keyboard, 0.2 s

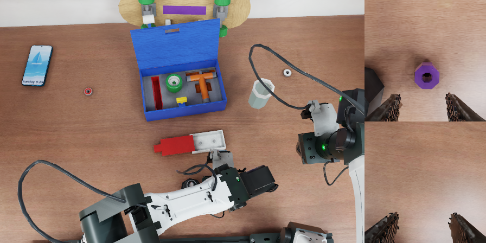R 299 708 211, -3 96 26, 99 0 13, 45. L 89 848 141, -2 97 25, 100 1 3, 42. Camera 891, -1 93 37, 100 1 0

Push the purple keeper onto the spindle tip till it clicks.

L> d1 f7 w1 x1
